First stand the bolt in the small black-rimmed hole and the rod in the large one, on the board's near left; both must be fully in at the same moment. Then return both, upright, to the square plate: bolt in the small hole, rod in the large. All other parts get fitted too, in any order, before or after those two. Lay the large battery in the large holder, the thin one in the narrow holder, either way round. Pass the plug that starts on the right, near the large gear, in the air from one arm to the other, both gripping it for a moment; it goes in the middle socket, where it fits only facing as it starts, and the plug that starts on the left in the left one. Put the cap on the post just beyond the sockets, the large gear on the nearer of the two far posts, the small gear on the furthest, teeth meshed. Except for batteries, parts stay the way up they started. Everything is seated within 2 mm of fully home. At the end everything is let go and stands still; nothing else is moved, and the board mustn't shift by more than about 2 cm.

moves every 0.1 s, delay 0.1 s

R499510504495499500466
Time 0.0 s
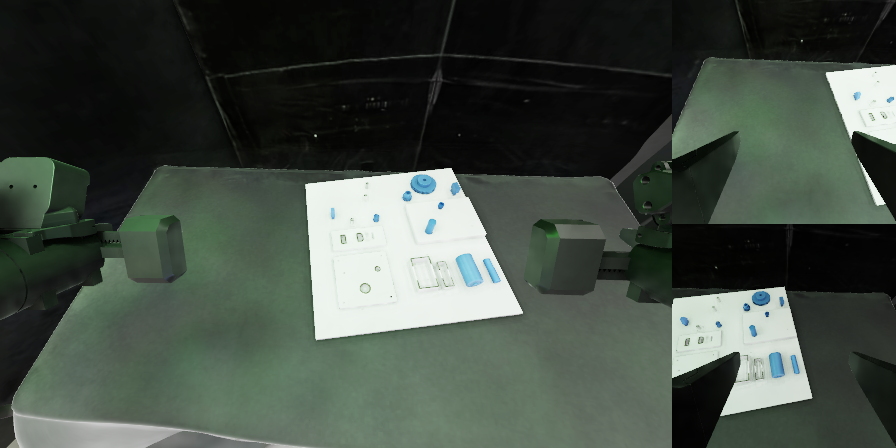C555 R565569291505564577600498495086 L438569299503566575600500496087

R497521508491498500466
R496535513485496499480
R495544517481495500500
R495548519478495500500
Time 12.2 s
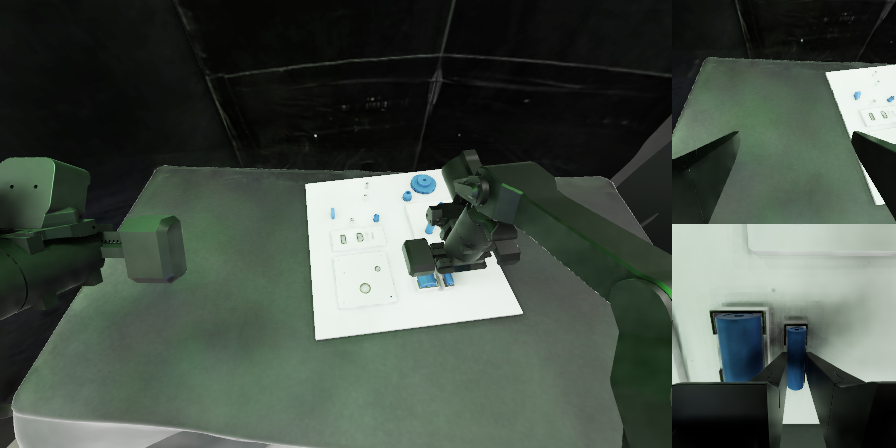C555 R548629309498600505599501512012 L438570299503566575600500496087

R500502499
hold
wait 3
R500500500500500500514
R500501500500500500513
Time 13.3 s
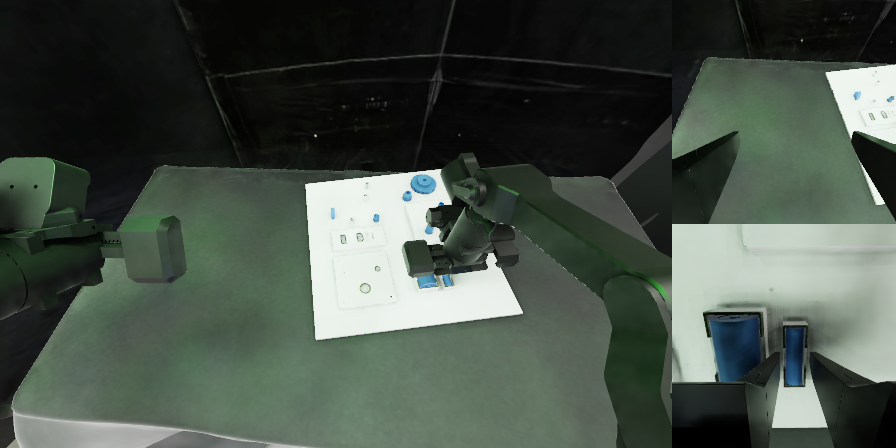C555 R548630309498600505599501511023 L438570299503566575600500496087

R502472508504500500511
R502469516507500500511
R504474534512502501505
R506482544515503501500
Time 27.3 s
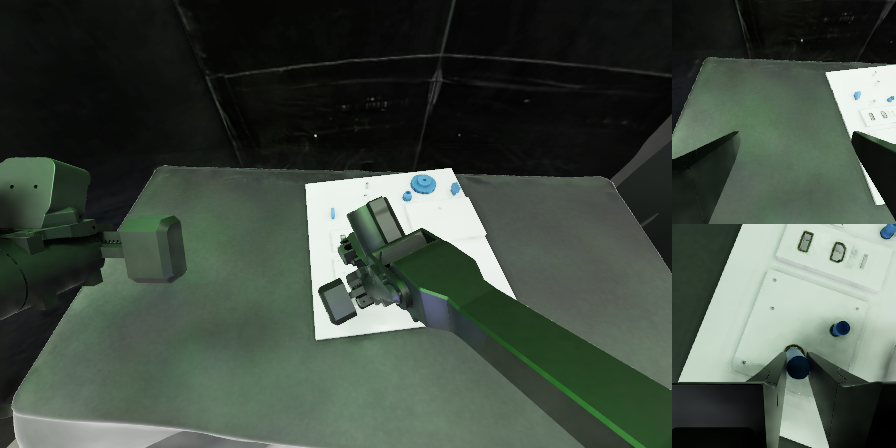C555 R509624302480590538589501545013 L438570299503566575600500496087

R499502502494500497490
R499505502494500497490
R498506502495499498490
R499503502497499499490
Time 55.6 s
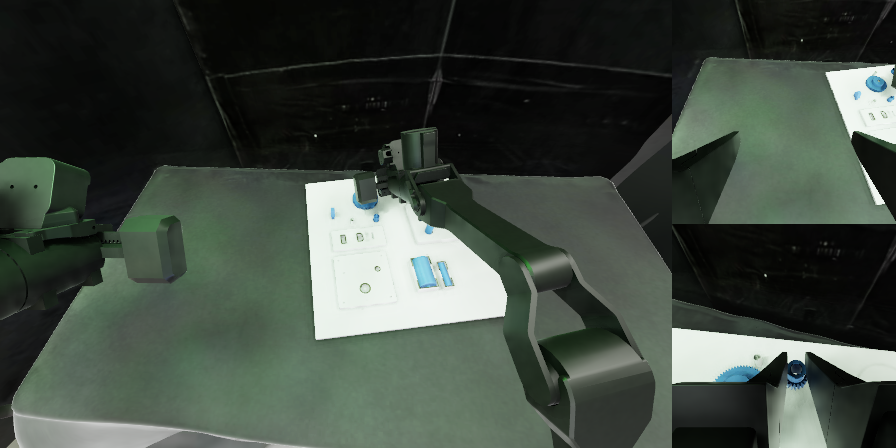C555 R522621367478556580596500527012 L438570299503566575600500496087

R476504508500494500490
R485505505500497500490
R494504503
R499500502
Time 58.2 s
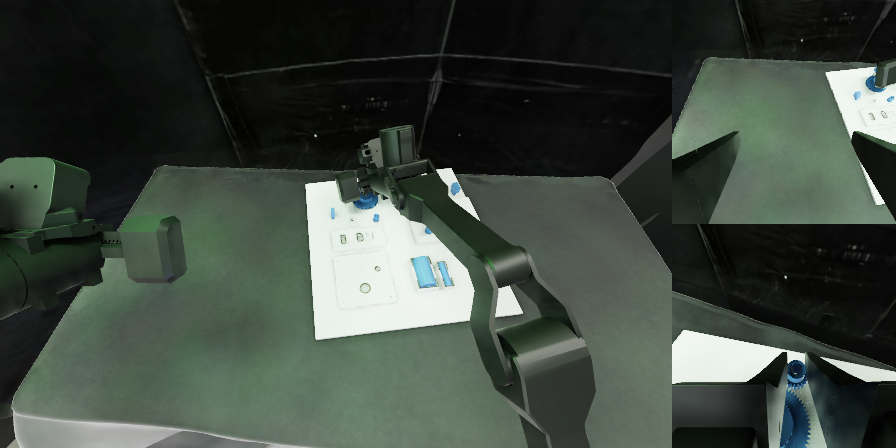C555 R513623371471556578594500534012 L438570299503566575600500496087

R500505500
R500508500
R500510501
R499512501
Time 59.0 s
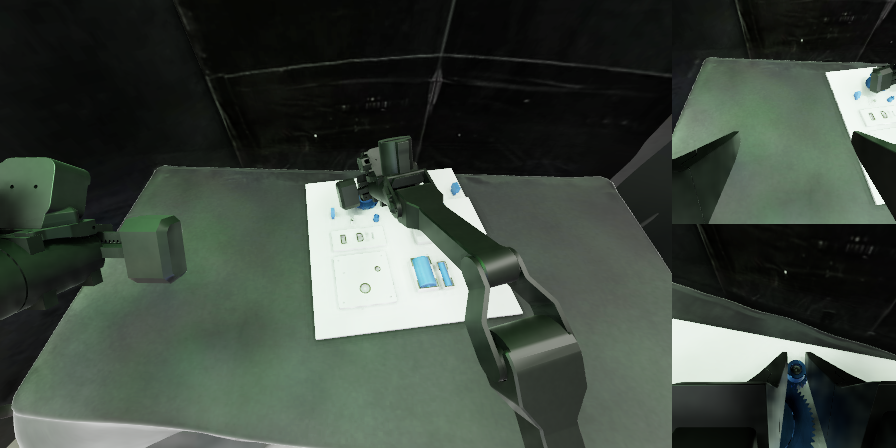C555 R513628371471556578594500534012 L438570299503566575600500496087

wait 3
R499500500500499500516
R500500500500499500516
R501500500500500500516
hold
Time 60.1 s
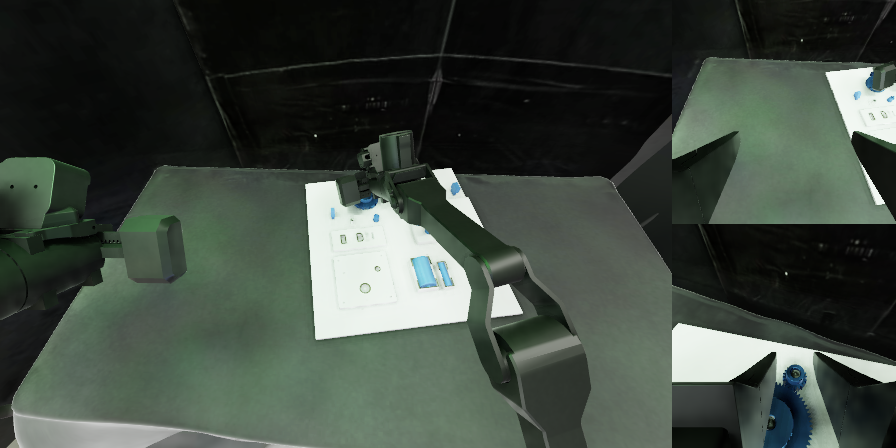C555 R514624371471556578594500535028 L438570299503566575600500496087

R524466495505502501500
R535473493506502501500
R547486492507502502500
R552494491508503502500
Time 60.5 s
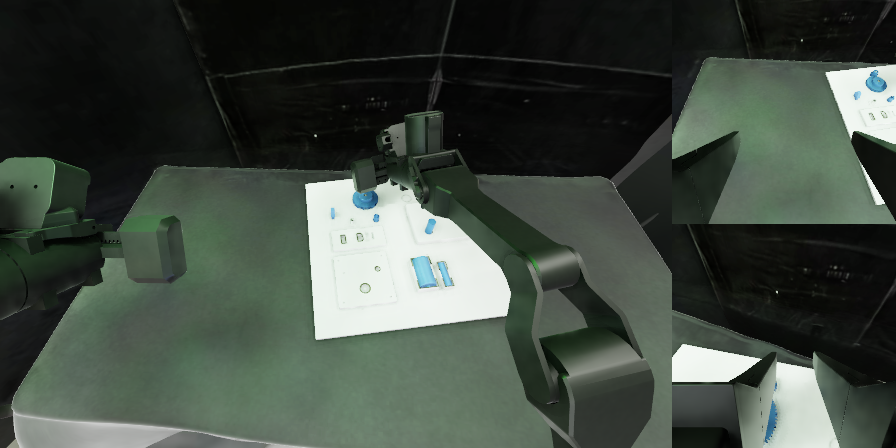C555 R524611369472550582595500532028 L438570299503566575600500496087

R554499490509503502500
R554500491509503502500
R552501491509503502500
R554502491509503502500
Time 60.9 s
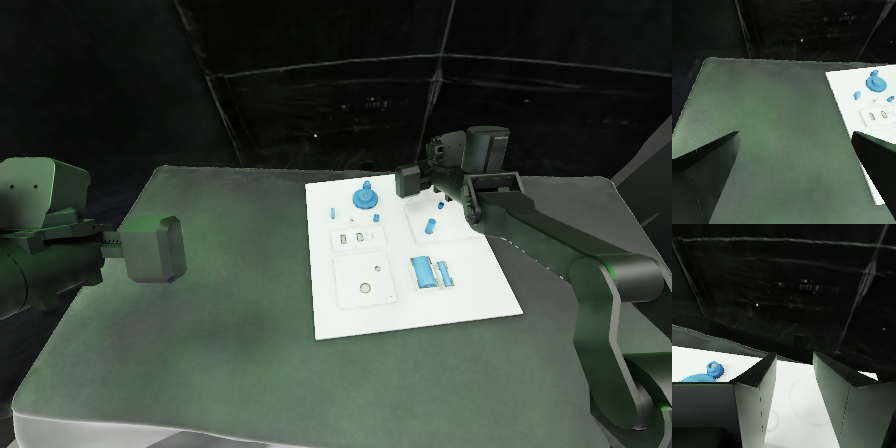C555 R546610365475538589596500528028 L438570299503566575600500496087

R549508492508503502500
R542516492506502502500
R528522495505501501500
R518529497
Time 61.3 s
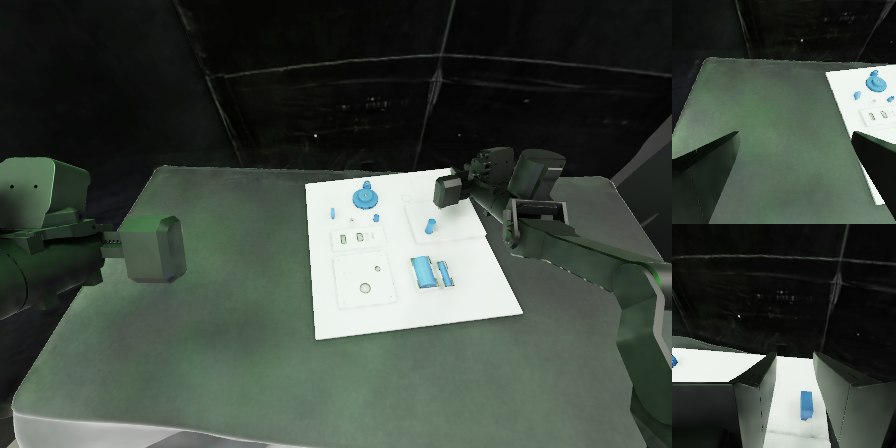C555 R564614362478528593597500523028 L438570299503566575600500496087

R507526499
R502520500
R501510500
R501503500
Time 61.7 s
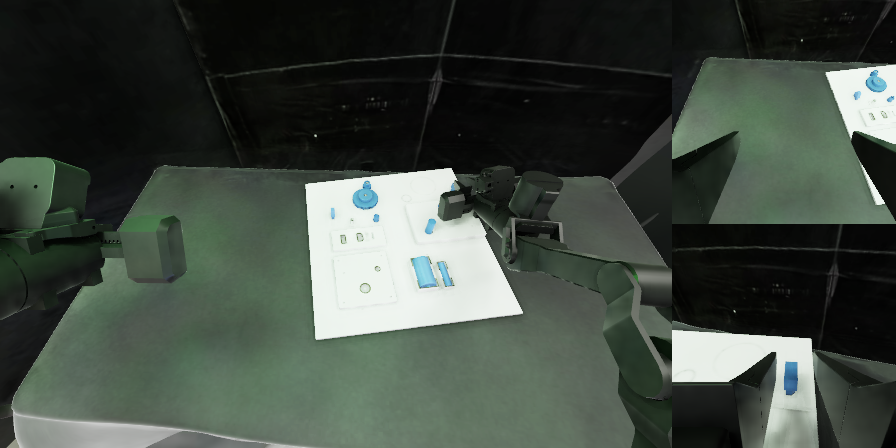C555 R568623362478527594597500523028 L438570299503566575600500496087

hold
hold
R499505500501502500495
R498511500501502500495
R498514499500502500500
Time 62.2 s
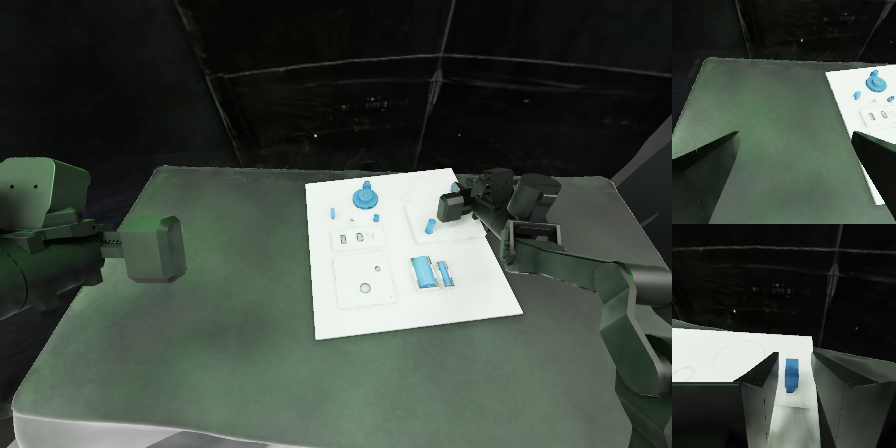C555 R567624362478526594597500522023 L438570299503566575600500496087

R500513499
R500507500500502500477
R500502501500501500477
R500500500500500500490
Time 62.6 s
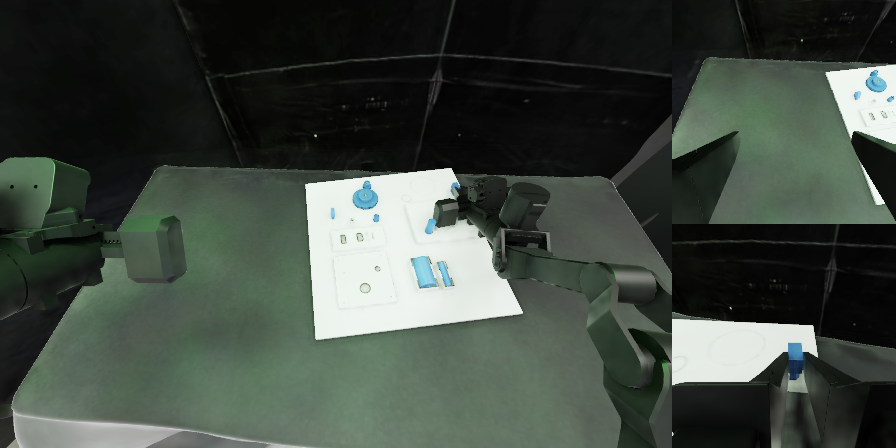C555 R567628361481526595598499520010 L438570299503566575600500496087

R500500500500500500491
R500501500500500500491
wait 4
R500490499
R500480499
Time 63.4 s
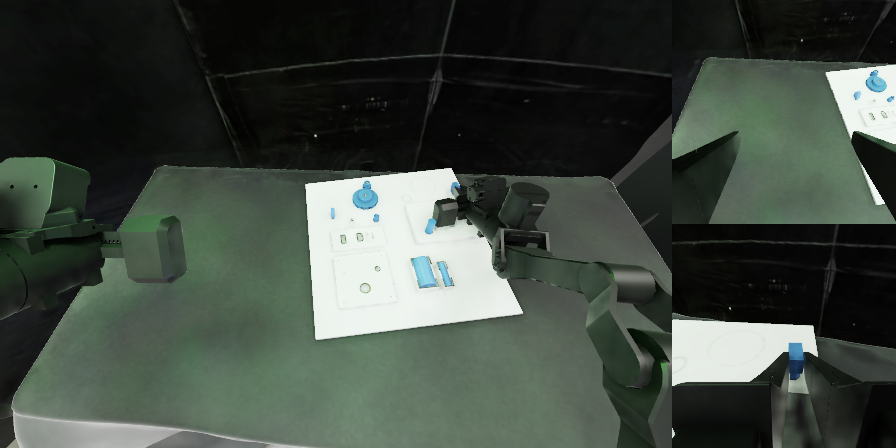C555 R567628361481526595598499520010 L438570299503566575600500496087

R497467497
R494460494
R482464484
R472470475500499501491
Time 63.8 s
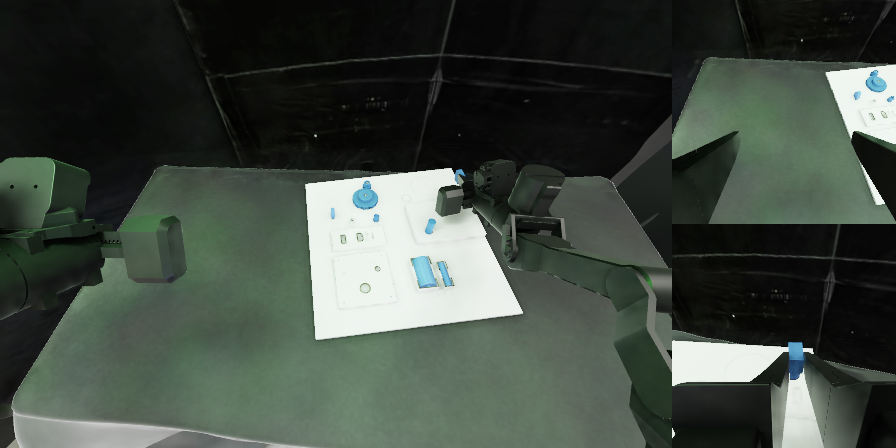C555 R565615360480526595598499520010 L438570299503566575600500496087

R462487466499498501491
R458496463500497500491
R456503461500497500491
R456503461
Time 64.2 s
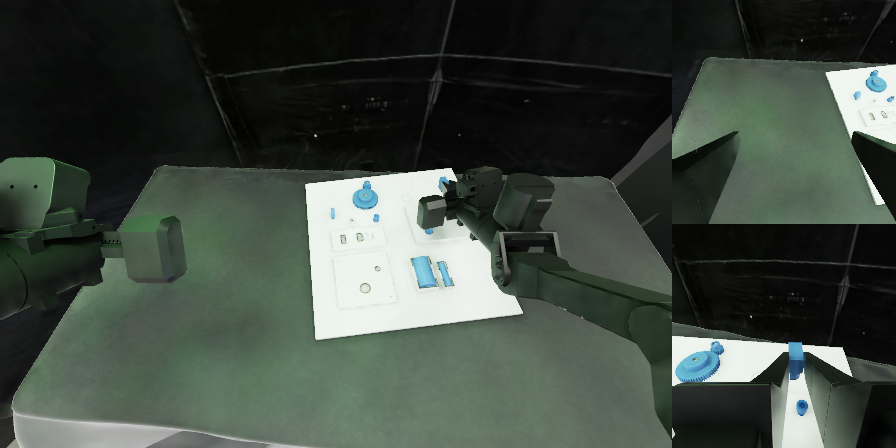C555 R550610347477527594597499524010 L438570299503566575600500496087

R457504461500498501491 L510506502498499500460
R455505461500498501491 L518513503495497499460
R458505463500498501491 L531523505492494498460
R459505464499498501491 L538528507490492498478
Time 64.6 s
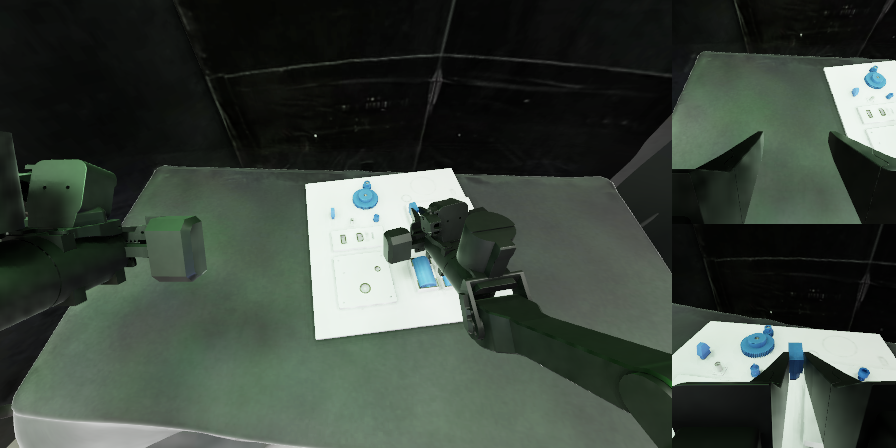C555 R532611331474526593596500527010 L443573300501570572600499499039

R460506465499498501491 L543531508489492498500
R461506465500498501491 L544530508489492498500
R460507464 L544531508489492498500
R459508465500498500491 L545530508489492498500
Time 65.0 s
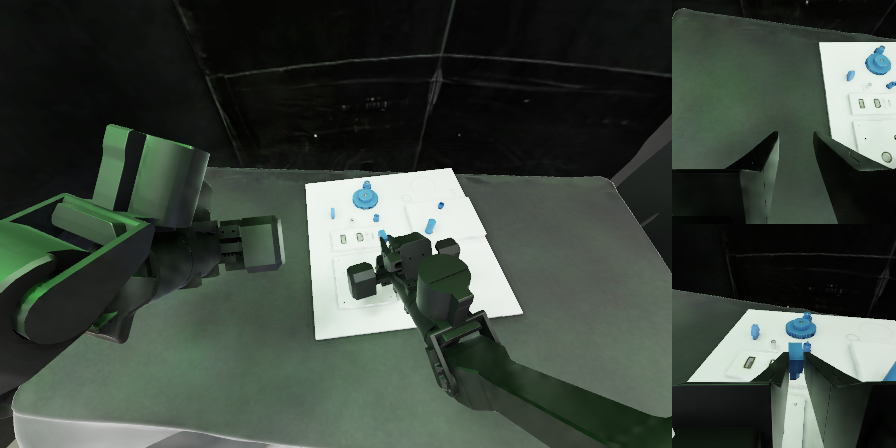C555 R516613317471527592596500530010 L460585303495580560600498510027

R463508468500498500491 L544529508489492498500
R467506471 L545528507489492498500
R475504478500498501491 L546527507490493498500
R483504485 L546526507490493498500
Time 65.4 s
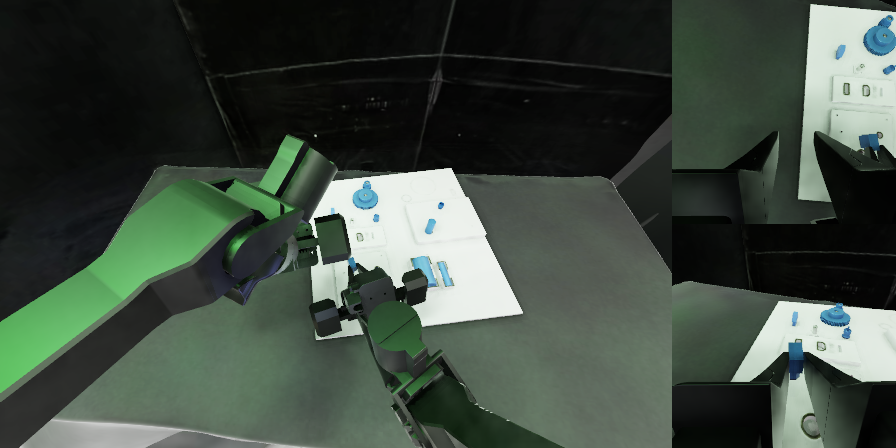C555 R502616304469526592595499532010 L478598306491588547598499521027

R493502493 L541521506491494499500
R497501497 L535518505492494499500
L526513503495496499500
L518509502496497499500
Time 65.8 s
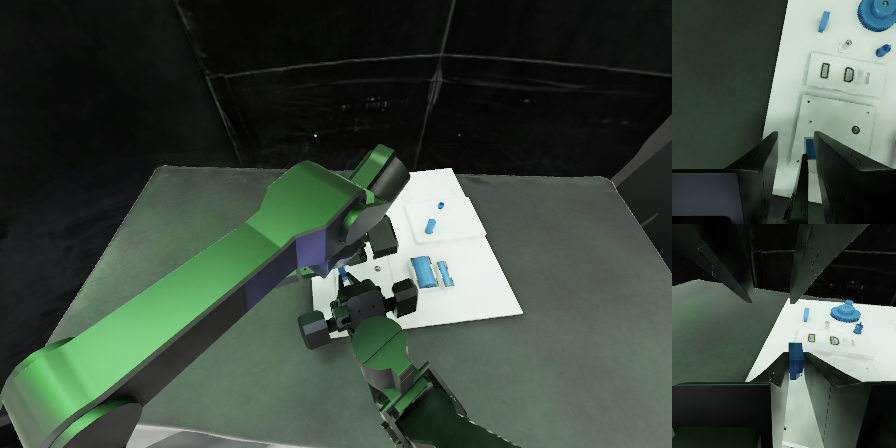C555 R498616301468526591594499533010 L494606308488593536596501529027

L509504501
L503501501
hold
hold
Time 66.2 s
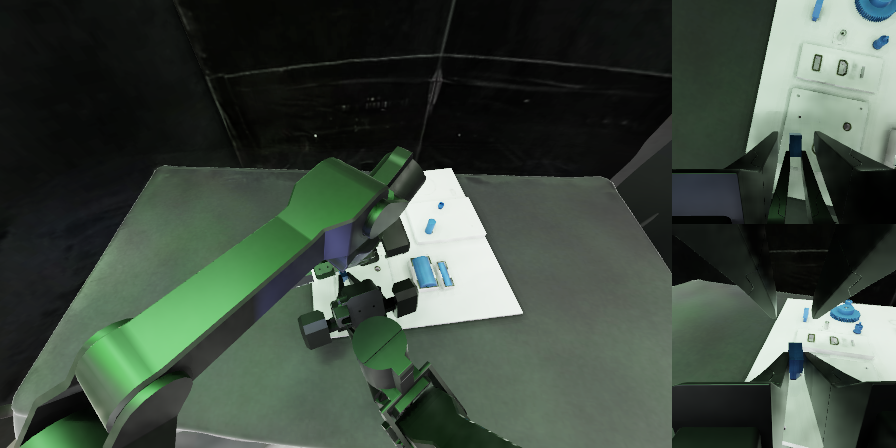C555 R498617301468526591594499533010 L497608308488594533595501531027

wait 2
L501506501502500500500
L502513501502501500500
L501517501502501500500
L500516501
L500514502
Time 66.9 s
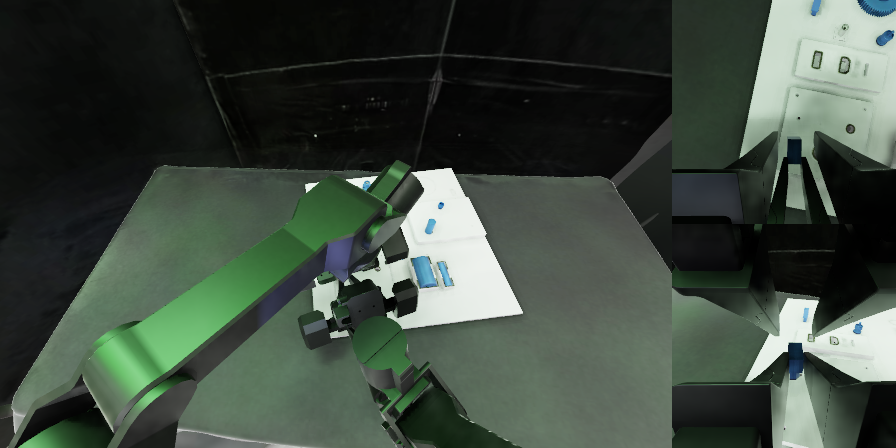C555 R498617301468526591594499533010 L498613309489593535595500530027

L500512502
L499508501500500500473
L499505500500500500473
L499500500500500500487
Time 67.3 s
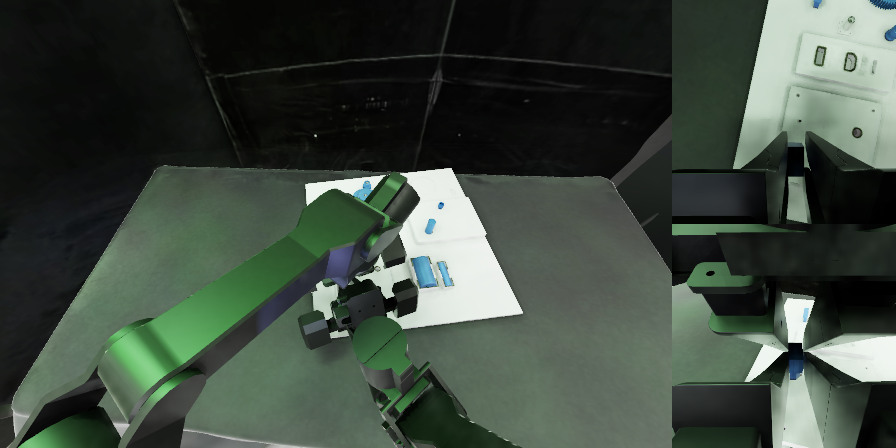C555 R499617302469526591595499533010 L497617309489593535595500530012

L500500500500500500491
L500500500500500500491
L500501500500500500491
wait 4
R500500500500500500521
R500500500500500500521
R500499499500500500519
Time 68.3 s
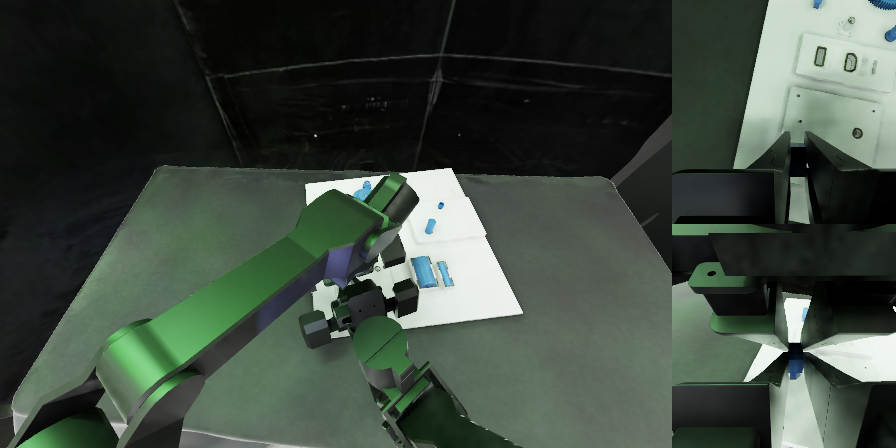C555 R499617302469527591595499533021 L497617309489593536595500530010

hold
R507498493
R514496486
R530496495
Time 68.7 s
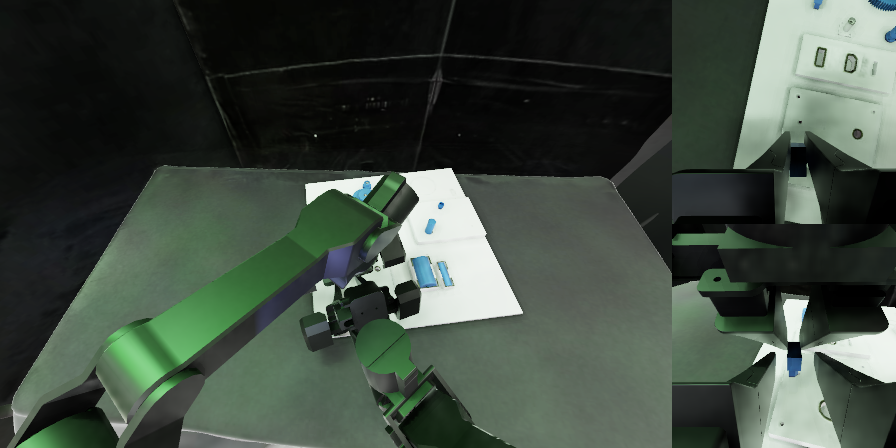C555 R500616300469526591595500532030 L497617309489593536595500531010

R543497509
R551498517498501498500 L503500510503502499491
R551498517496501498500 L507500521505504498491
R552495520492504498520 L511499534508507496491
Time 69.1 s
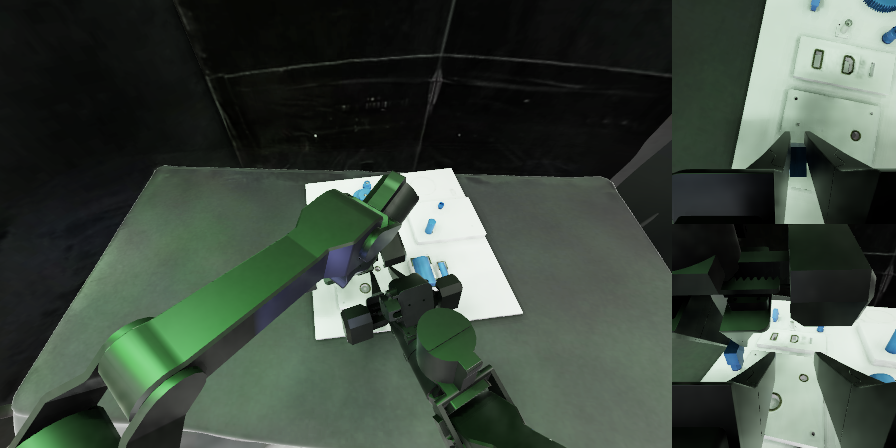C555 R517614303470528591595500531030 L498617311490592538596498529010

R552495521488506499520 L513499541510509495491
R549492522484508499510 L514501543510509495491
R550493523481510498500 L515500543510508495491
R549491524479511498500 L512506535508507496491
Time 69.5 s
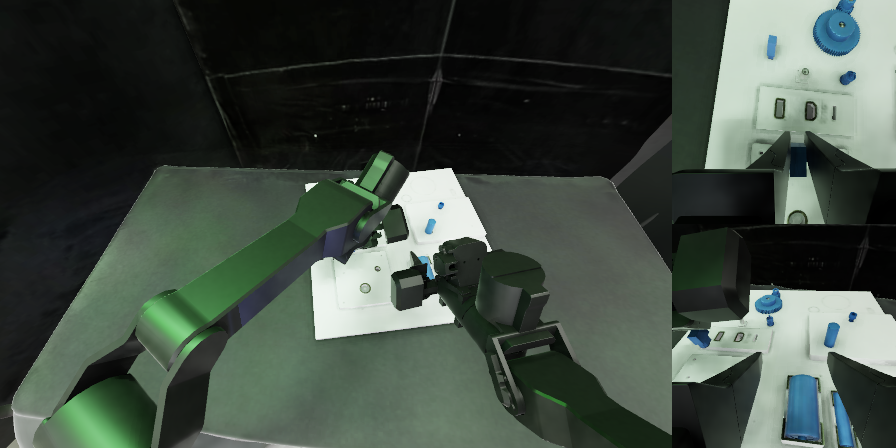C555 R537611312479544587598504521051 L503618327501587549598489517010

R550492523479512498500 L510511529507506496491
R549491523479511499500 L506514517504504498491
R550491523479511499500 L503514508
R549491523479511498500 L500508502
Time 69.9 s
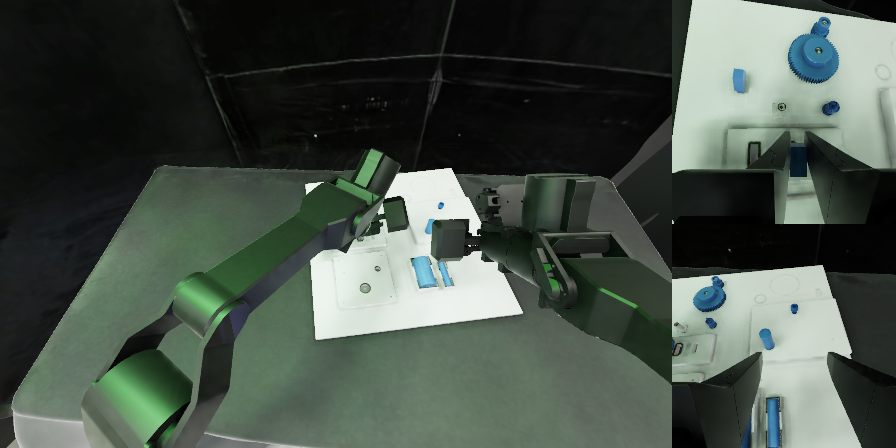C555 R557608322493568573600506504051 L507623337509583555598484509010

R549491523479511498500 L501502501
R543492520482510498500
R538493517484509499500
R526496512488506499500
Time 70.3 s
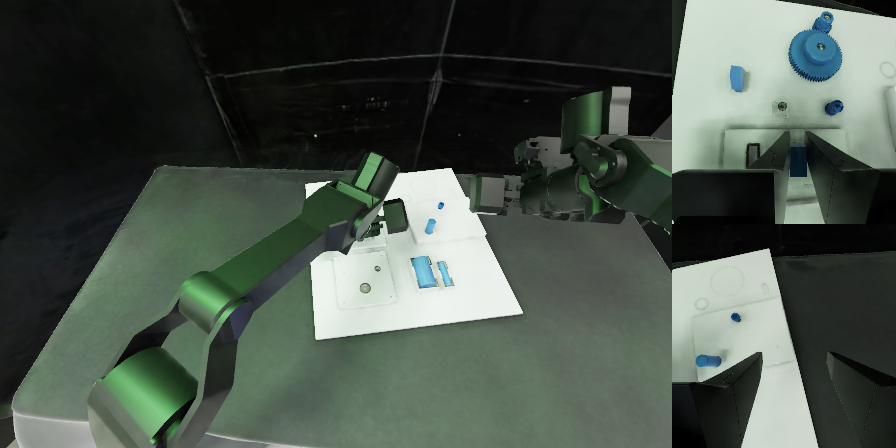C555 R576604331504585552599503488051 L507624337509583555598484509010

R518497508492504499500
R509499503496502500500
R502500501
hold
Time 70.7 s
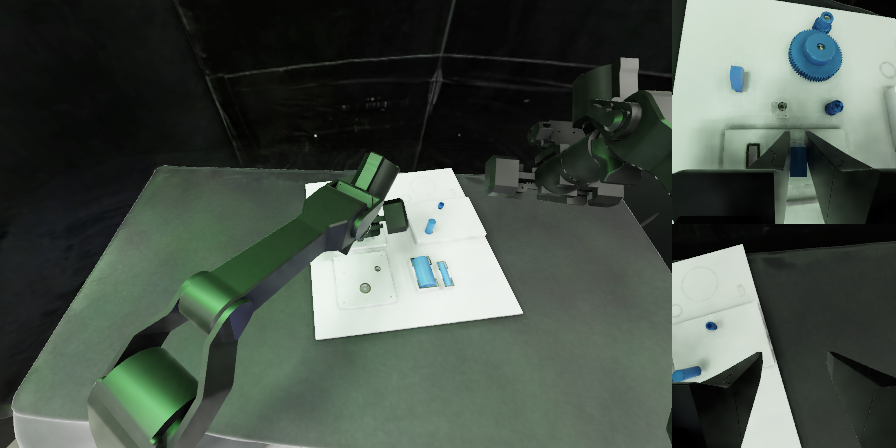C555 R582603334507590543599501483051 L507624337509583555598484509010

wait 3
L501501499
L502500499501500499491
L501502500
L500502500
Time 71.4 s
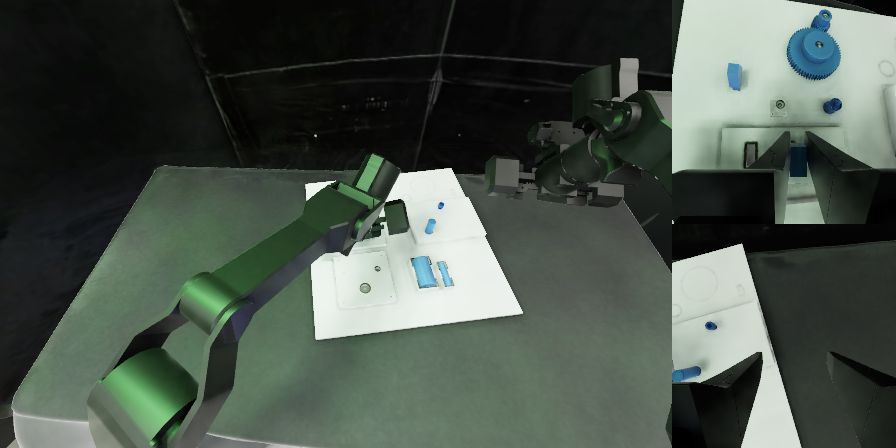C555 R582603334507590543599501483051 L508625337509583555598483508010

L500502500
L500503500
L498502499
L498501498
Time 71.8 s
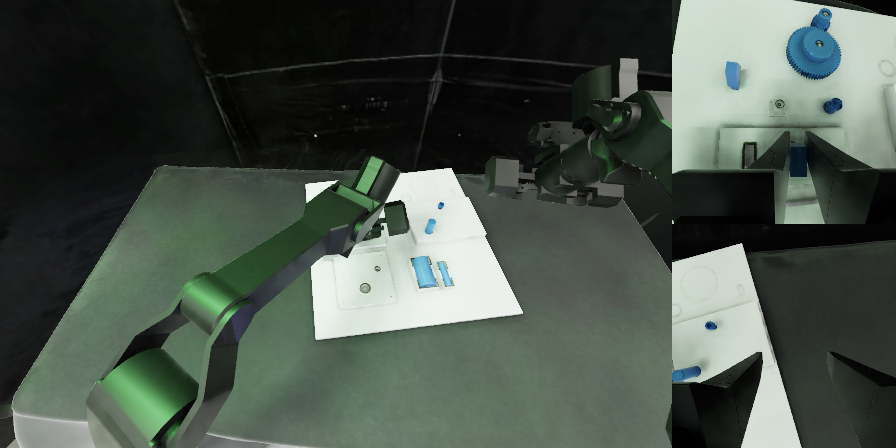C555 R582603334507590543599501483051 L507625337510582556598483508010

L498502498
L498501498
L499501498
L499501498
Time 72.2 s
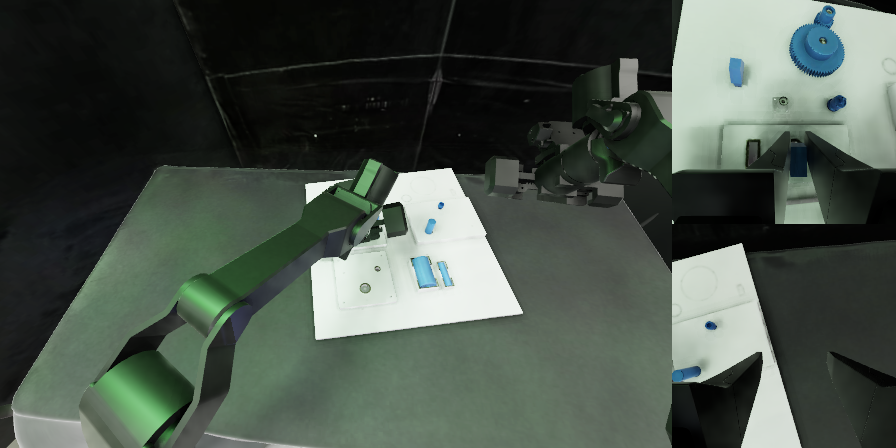C555 R582603334507590543599501483051 L507626336510582556598483509010

L500502498498500502491
L500503499496499504491
L502502501493499507491
L502505502489499508491
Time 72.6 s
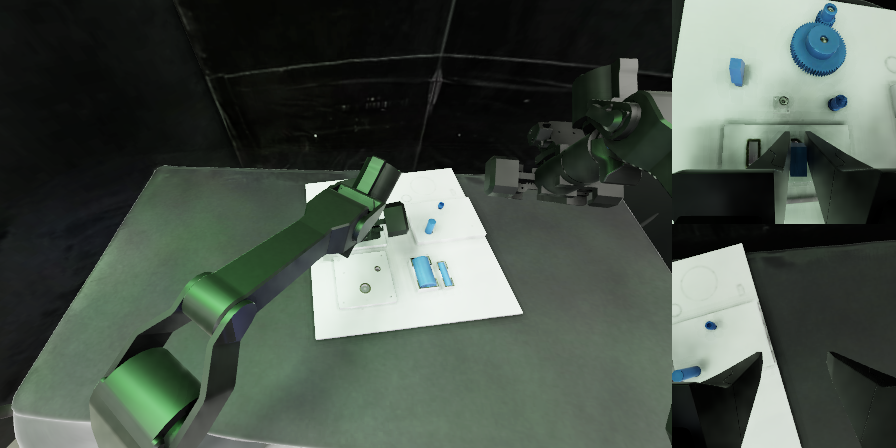C555 R582603334507590543599501483051 L507626336507584553599486510010

L501504503493499506491
L501505502497499503491
L501504501
hold
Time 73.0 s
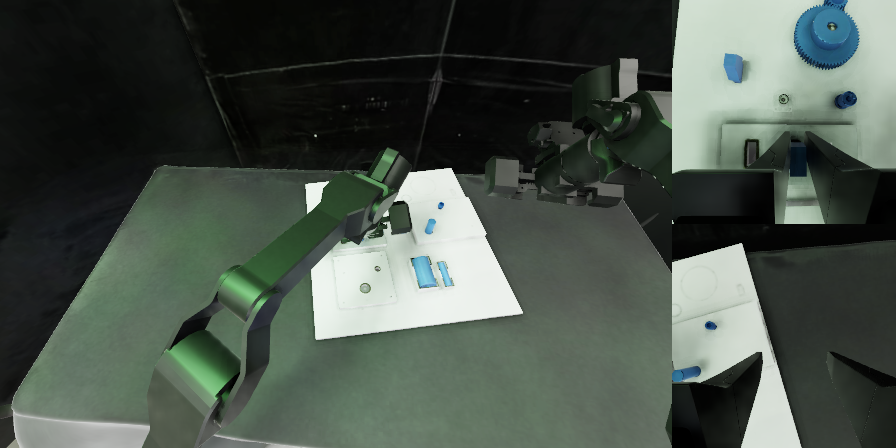C555 R582603334507590543599501483051 L508628337500589546599495512010

hold
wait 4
L500500500500500501517
L500500500500500500517
L500499500500500500516
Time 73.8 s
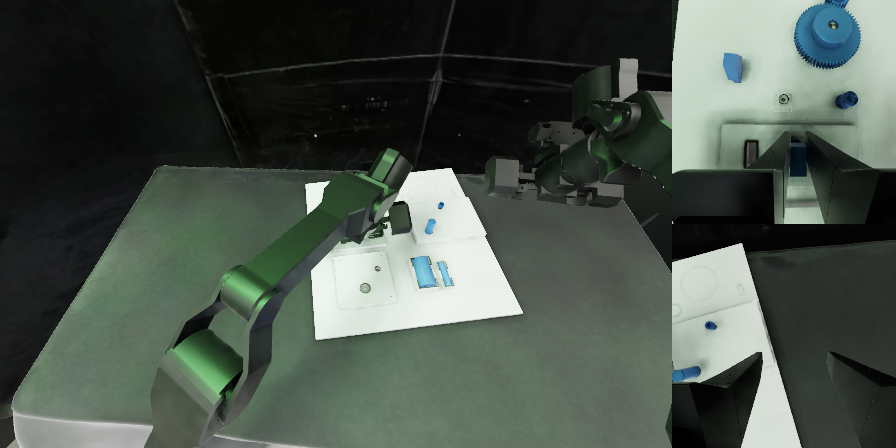C555 R582603334507590543599501483051 L508628337499589546599495512020

hold
L500490500501500499500
L500482500502500499500
L488479511506501501500
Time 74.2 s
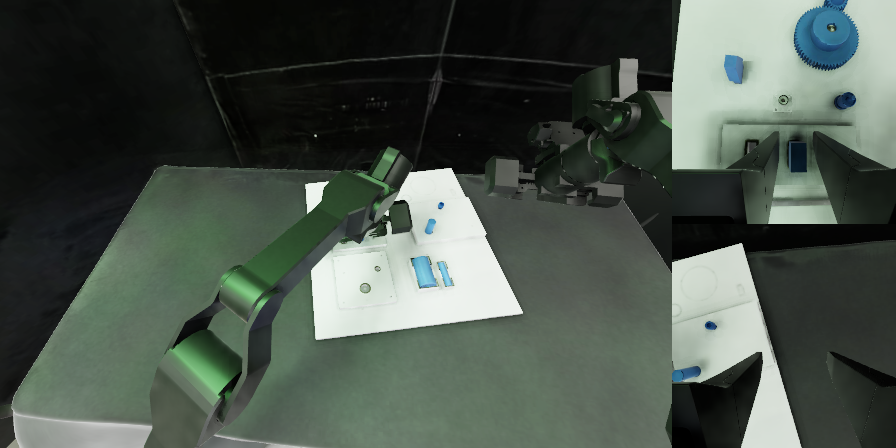C555 R582603334507590543599501483051 L508626337500589546599494512026

L476479522510502503505
L466490529510502505500
L466499530508502507500
L477507521505501505500
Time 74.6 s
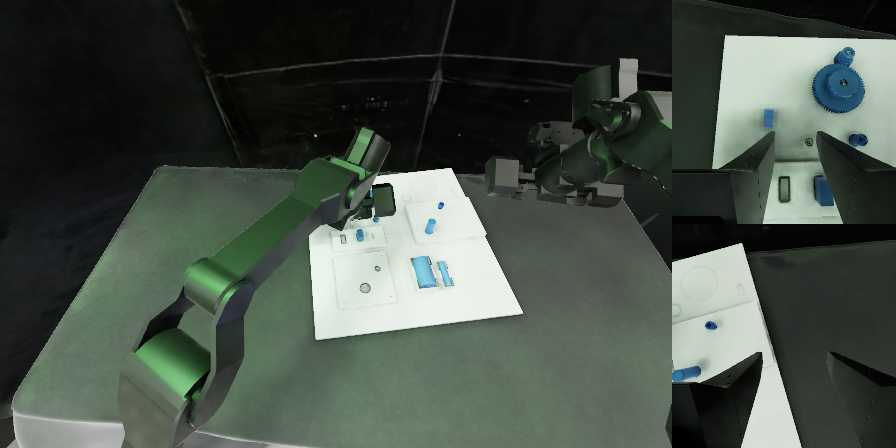C555 R582603334507590543599501483051 L498620346498583556600497509031

L486511512503501503500
L496508504
L499502501
hold
